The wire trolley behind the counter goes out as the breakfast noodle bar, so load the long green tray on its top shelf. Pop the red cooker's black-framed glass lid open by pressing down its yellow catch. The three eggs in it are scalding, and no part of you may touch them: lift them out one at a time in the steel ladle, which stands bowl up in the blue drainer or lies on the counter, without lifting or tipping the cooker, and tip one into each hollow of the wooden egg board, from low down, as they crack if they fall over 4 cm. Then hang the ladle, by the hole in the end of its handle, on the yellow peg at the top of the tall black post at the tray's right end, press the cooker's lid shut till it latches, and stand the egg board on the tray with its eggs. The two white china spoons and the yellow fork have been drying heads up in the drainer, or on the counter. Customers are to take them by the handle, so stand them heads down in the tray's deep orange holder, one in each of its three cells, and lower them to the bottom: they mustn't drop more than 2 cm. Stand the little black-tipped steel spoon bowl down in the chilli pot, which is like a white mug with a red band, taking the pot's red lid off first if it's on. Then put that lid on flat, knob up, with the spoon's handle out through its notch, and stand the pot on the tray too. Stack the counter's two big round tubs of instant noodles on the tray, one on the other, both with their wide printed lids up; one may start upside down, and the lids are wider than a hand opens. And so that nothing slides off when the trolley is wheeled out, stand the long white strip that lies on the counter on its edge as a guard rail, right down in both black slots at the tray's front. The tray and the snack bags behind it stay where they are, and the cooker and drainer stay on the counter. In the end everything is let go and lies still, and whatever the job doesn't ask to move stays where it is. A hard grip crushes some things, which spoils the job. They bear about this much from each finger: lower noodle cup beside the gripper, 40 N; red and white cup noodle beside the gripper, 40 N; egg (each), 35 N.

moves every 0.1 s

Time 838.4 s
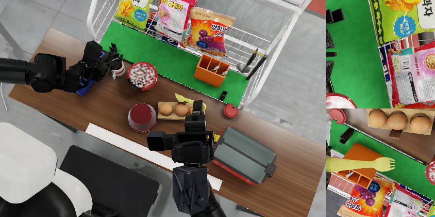C576 R533734311519573566480437575021e543681186 L461782372549564559577500436015e349705324

R509501535496490484490
R509500535496489484490
R508502534495490485490
R509502535495490485490
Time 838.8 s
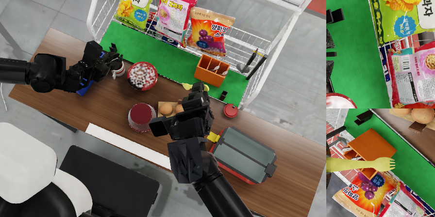C576 R536733325525572565455449573021e548669204 L461782372549564559577500436015e349705324

R508502535494490484490
R510502535494491484490
R509502535494490485490
R510502535494490485490
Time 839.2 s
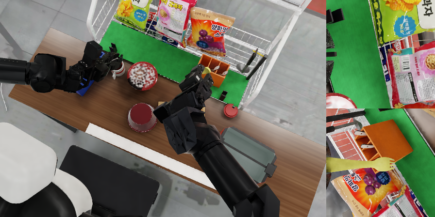C576 R538733340531570564435467569021e547660222 L461782372549564559577500436015e349705324

R511501535494491485490e488477543
R507501520496495491490e491484527
R507499517496496492490
R506501520495495491490
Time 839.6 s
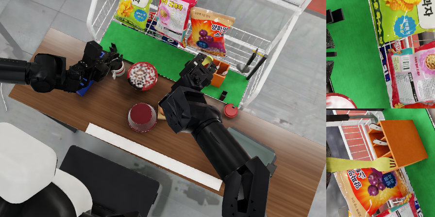C576 R541734350536569562425482564021e543653234 L461782372549564559577500436015e349705324

R505499523496494491490
R505501512498497495490
R504501510498498496490
R503502510497497495490
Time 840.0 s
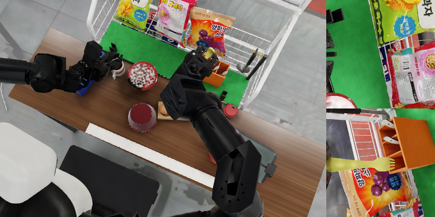C576 R542733355538569562421489561021e540651241 L461782372549564559577500436015e349705324

R502501511498497495490
R503502508498498496490
R502503507498498497490
R502501507498498497490
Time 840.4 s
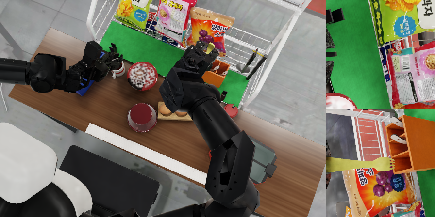C576 R543733359540568562418495558021e538650245 L461782372549564559577500436015e349705324

R502501507498498497490
R502501507498498497490
R501502504
R501502501
